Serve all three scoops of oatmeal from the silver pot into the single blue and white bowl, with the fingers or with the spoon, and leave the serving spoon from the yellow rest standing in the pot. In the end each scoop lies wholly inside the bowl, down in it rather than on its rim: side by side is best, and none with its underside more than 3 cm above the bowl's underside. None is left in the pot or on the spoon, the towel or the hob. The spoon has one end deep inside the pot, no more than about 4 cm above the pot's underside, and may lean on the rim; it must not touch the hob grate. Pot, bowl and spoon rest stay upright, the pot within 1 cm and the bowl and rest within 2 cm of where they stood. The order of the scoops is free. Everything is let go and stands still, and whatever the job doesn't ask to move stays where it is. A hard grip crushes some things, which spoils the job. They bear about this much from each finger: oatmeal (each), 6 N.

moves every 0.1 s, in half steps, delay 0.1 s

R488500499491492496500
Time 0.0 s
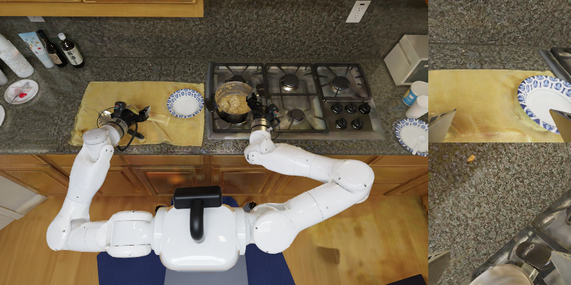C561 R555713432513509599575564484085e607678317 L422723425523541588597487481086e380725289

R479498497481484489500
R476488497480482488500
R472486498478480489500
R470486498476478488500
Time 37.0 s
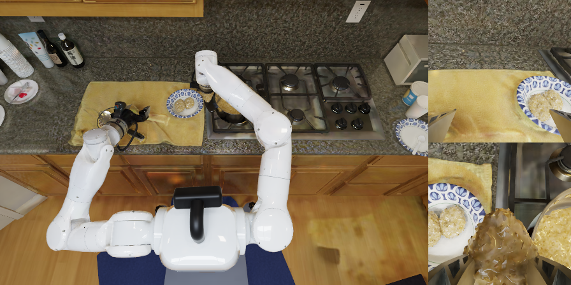C561 R489725446499589545600498504032e544667355 L422723425523541588597487481086e380725289

R426532504503496496500
R436542501502496495500
R442552500504498494500
R444558500e447542502
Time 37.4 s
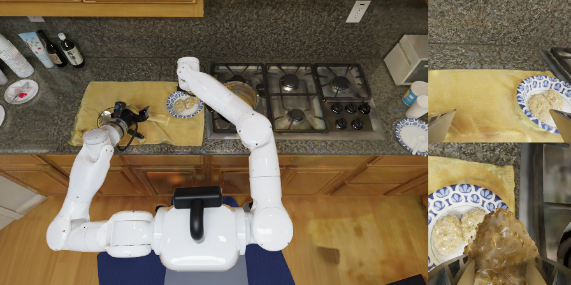C561 R479731447502588548600495505032e533671356 L422723425523541588597487481086e380725289

R454564499503498496500e456546502
R460568496
R461570495501498497500
R472570498
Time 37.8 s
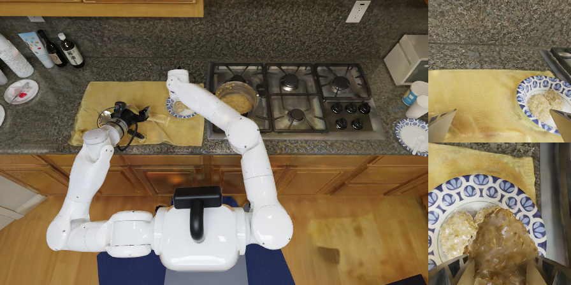C561 R471744448503587550600493505032e526678356 L422723425523541588597487481086e380725289

R481566498
R489554501
R491544500499498498500
R490532498
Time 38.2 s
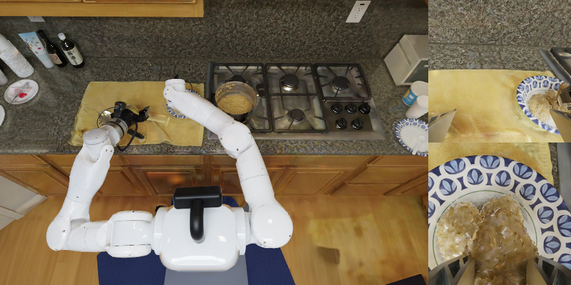C561 R469754448504587550600492506032e522684356 L422723425523541588597487481086e380725289

R494526496
R496524497
R496524497
R495520498
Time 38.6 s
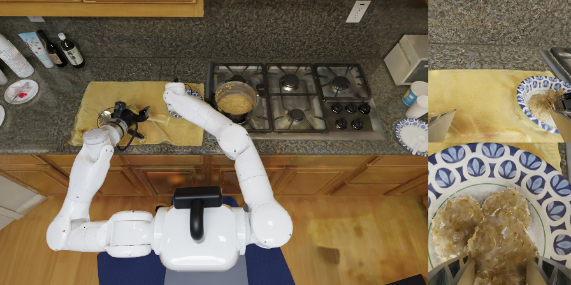C561 R469759448504587550599492506032e520686356 L422723425523541588597487481086e380725289

R495518498
R496518497
R496520497
R496514497
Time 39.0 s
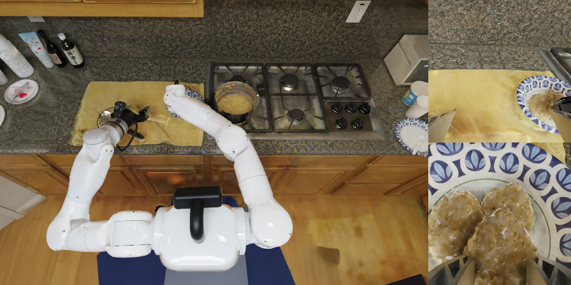C561 R469762449504587550599492506032e520688356 L422723425523541588597487481086e380725289

R495508496500500500514
R494504496500500500514
R495504496499500498509
R496504497
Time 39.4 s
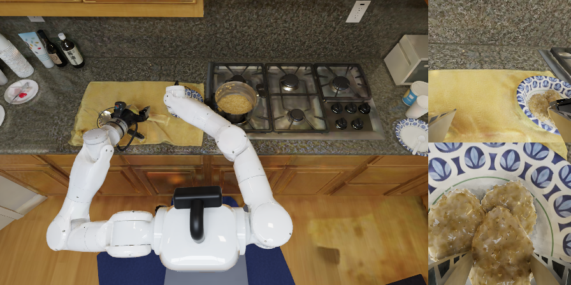C561 R468762449505586550599491506045e519688355 L422723425523541588597487481086e380725289

R495504496
R496502497
hold
hold
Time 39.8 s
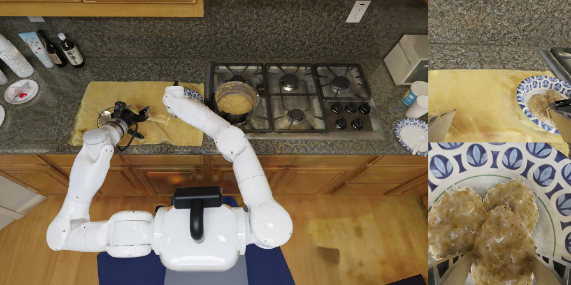C561 R468762448505587550599491506046e519688355 L422723425523541588597487481086e380725289

hold
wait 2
R498474496 L475496486500504500500
R497448495 L449492470500508500500
R495444498 L440490475500504500500e481460449
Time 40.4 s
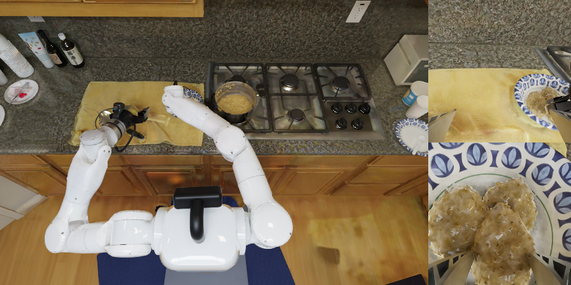C561 R467758447505587549599490506046e519686355 L418722422527541587596487477086e379723285

R489450492502496504500 L442490474500504500500e483460453
R479448481502490504500 L437490469501508502500
R474440480502490504500 L427488468500508500500
R482458487501494502500 L449490479
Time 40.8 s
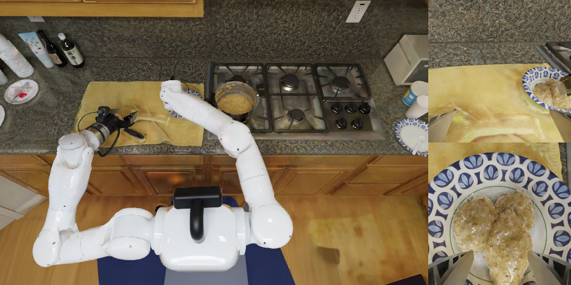C561 R464747444501586550599492511046e523681356 L406720415532541585595487471086e376717276

R472474481501488502500 L449492479500502500500e494474471
R458482470502482504500 L444492470500508500500e493468468
R449478466503478505500 L427488468501508502500
R469484478502486504500 L449490479
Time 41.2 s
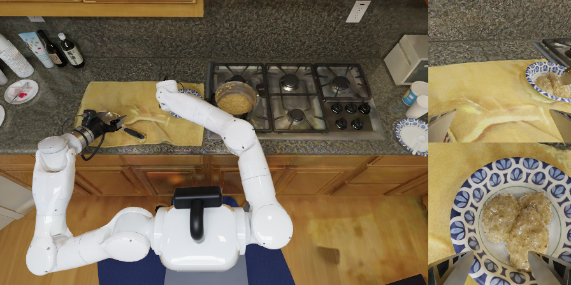C561 R455744438494586551597494523046e525678356 L395719409537541583593487465086e376714271

R469486478502486504500 L451490478500504500500
R459488472502480504500 L444490470500508500500e495474485
R449486466502476504500 L427488468502506499500e494470488
R467488479502486504500 L449494479
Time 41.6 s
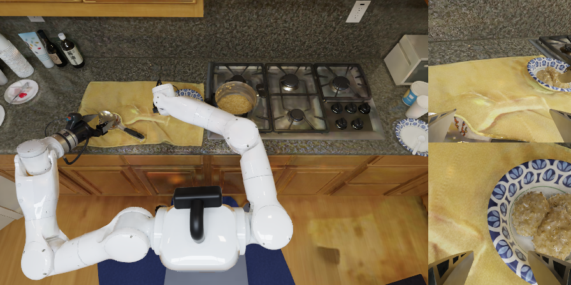C561 R448743432486586550594495535046e526676356 L386717404542541581591487460086e375711269

R465488475502484504500 L454494481500502500500
R451486466503478505500 L456492475500508500500
R447486462503478505500 L448490477500506500500
R447486462502478504500 L468496490
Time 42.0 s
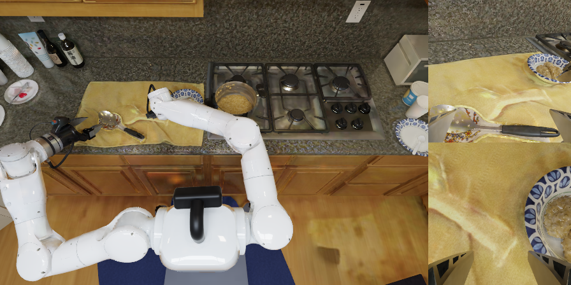C561 R439741426477584548588497547046e527675356 L378716399545541579589487456086e374708269

R444484461503474505500 L487498497
R444484461503476505500
R446490460502478504500
R442492460505476504500
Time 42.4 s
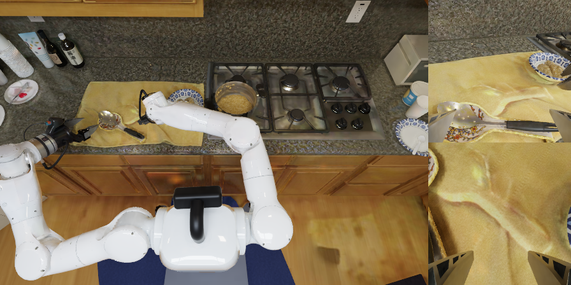C561 R428740419467583545579499561046e526674355 L376716399545541579589487456086e374707269

R442494458503476505500e485486492
R445504463502478504500e480490492
R452512473503480501500
R458516474501482502500
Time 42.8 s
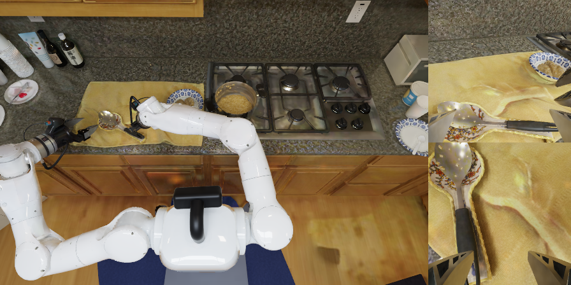C561 R416740411457581540568500574046e523674354 L376716399545541579589487456086e374707269

R467514479501486502500
R483508489501492502500
R487510491501494502500
R485512492e488496495
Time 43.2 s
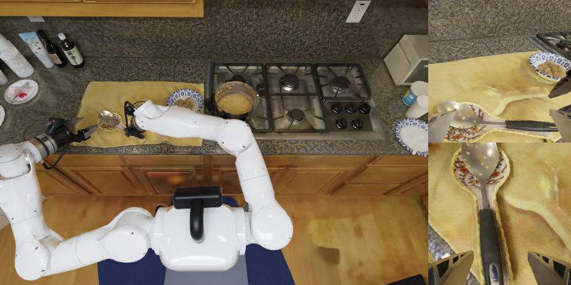C561 R411743407453580537562501579046e520675354 L376716399545541579589487456086e374707269

R484512490500494500500e486494494
R486506494502494499500
R490504498503496501500
R488506495
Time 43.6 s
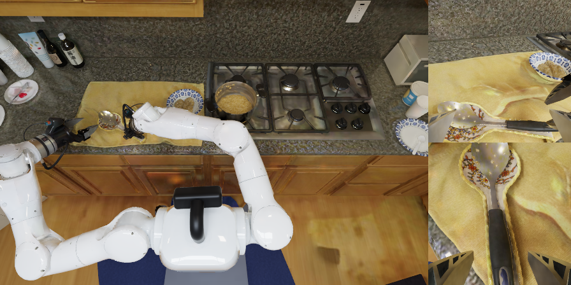C561 R408745406452580535559500581046e518675353 L376716399545541579589487456086e374707269

R489508492500496500500 Le498490496
R489508492500494500500 Le498490496
R495504498
hold
